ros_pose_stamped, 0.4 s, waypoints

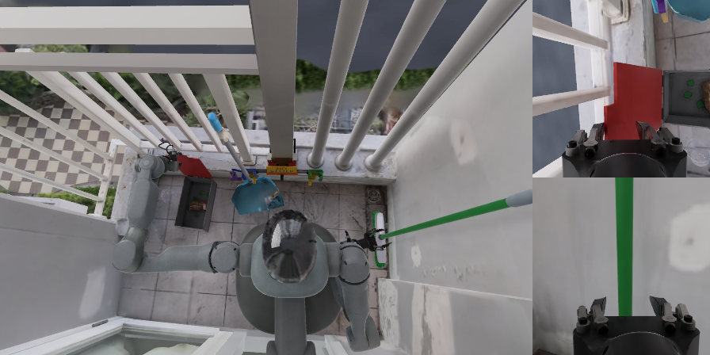R 131 -479 294, 31 -92 -25, -95 -32 0, 62. L 460 537 438, 43 -5 -90, -90 8 -43, 44. Camera -11 6 1834, 26 7 -96, 4 -100 -7
right_pose: {position: {x: 0.1313, y: -0.4788, z: 0.2942}, orientation: {x: 0.640, y: -0.462, z: 0.499, w: 0.358}}
right_gripper: {position: 0.0619}
left_pose: {position: {x: 0.4601, y: 0.5371, z: 0.4382}, orientation: {x: -0.656, y: 0.721, z: -0.167, w: 0.147}}
left_gripper: {position: 0.0445}

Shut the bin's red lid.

right_pose: {position: {x: 0.1313, y: -0.4787, z: 0.2942}, orientation: {x: 0.640, y: -0.461, z: 0.499, w: 0.358}}
right_gripper: {position: 0.0618}
left_pose: {position: {x: 0.4023, y: 0.5408, z: 0.4382}, orientation: {x: -0.648, y: 0.718, z: -0.191, w: 0.168}}
left_gripper: {position: 0.0436}
